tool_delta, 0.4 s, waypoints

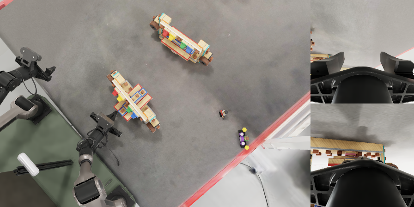R -184 1424 154, 46 53 71, -84 -1 55, 0. L -474 1284 354, 32 79 52, -85 0 53, 84. Camera 1498, 0 99 14, 100 0 0

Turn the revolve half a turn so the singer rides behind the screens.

R498509499498501499500 L500500500500500500499
